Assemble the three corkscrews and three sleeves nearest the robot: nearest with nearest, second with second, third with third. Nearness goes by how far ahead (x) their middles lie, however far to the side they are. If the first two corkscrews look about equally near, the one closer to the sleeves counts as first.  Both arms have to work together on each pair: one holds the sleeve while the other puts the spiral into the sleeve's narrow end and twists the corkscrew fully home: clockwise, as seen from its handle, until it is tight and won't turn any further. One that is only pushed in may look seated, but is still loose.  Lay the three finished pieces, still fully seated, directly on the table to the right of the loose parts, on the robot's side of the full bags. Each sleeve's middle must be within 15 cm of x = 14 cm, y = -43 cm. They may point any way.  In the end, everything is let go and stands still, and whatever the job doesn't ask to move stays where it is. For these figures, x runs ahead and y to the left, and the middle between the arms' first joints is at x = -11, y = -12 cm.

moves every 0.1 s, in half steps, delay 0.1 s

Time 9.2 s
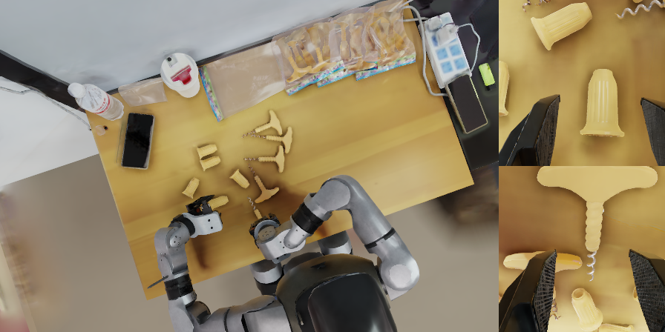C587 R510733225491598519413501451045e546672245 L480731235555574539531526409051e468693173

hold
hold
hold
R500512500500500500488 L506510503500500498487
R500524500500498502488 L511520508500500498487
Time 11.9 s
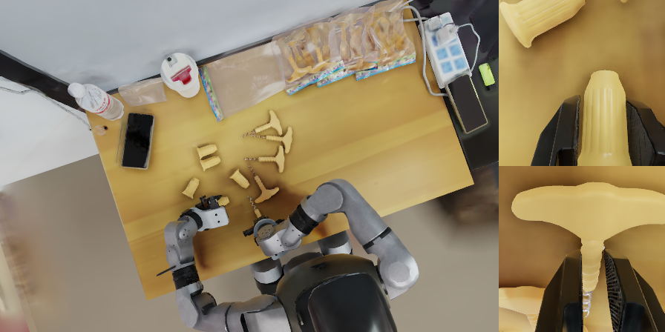C587 R509744225489597519414501449012e545677243 L483742237555574539530526408025e471698177

R509424509506484503490 L511408506511510506490
R517438519513470506490 L520416513522518513490
R526454530519460507490 L524426514525524520490
R525458534521458507490 L524428516527522520490
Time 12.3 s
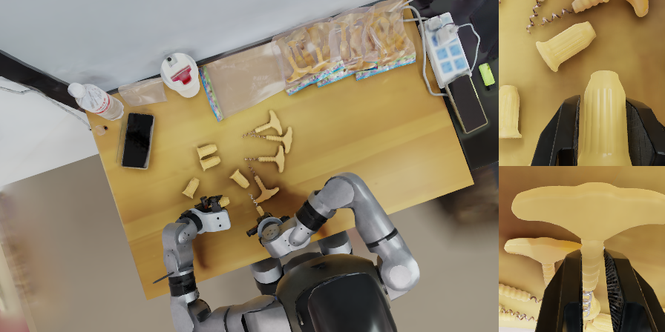C587 R512731229483595525421503439012e549667247 L485727238553575540519536409025e468692174

R529462539523456506490 L524430516525520520490
R529462539523456506490 L524430518525520522490
R531462539523456506490 L524432518525520522490
R529462539523456506490 L526434516525522522490
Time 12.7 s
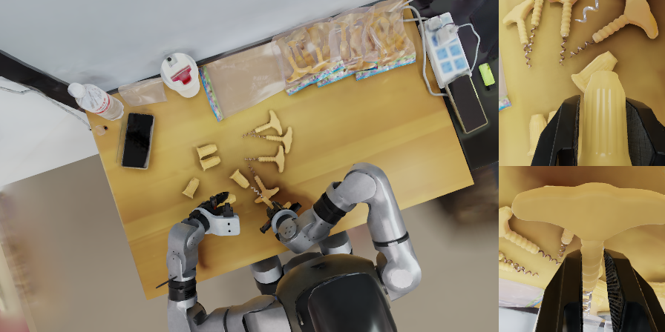C587 R516724237473591533435509424012e556659250 L489717241550574544504549413025e466689175

R523464534523456506490 L525442512523520522490
R520468531523456506490 L523448509523520522490
R515474522523456506490e550478501 L517460507519516519490
R510478518525456506490e544488501 L513468506516512516490
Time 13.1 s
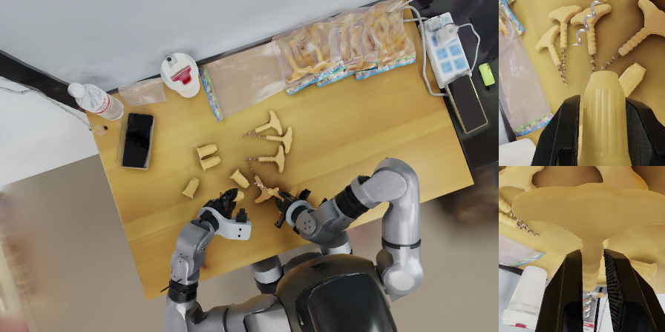C587 R520717244458583538458519411012e566651251 L495706243547573549485562423025e465686177

R502484510525456506490 L509478505512510512490
R501486508525456506490 L505484505509506509490
R499486506523462506490 L504488503507506509490
R499488506521466505490 L504490503507506509490
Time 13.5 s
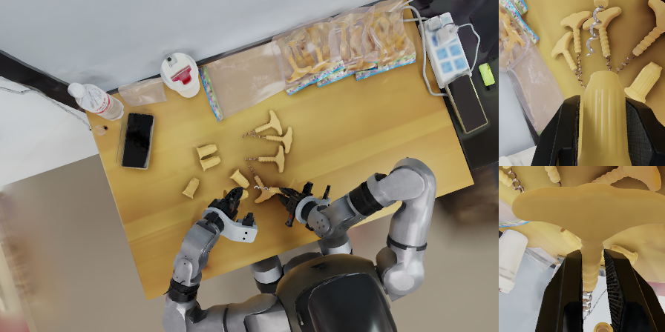C587 R520714246445575536480531407012e572649251 L497702244546572551477566428025e464685179

R500494502514478502490 L502494502505504507490
R502498502508490499490
hold
Re506506503
